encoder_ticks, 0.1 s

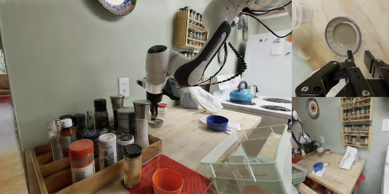R joints 25 23 11 -117 -47 139 21, 542 294 74, 33 -28 -90, -69 58 -43, 26. Camera 51 773 310, 74 -65 -19, -66 -75 1
2329,2315,2168,716,1508,3624,2281,26

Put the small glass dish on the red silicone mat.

2334,2279,2177,686,1526,3603,2294,26
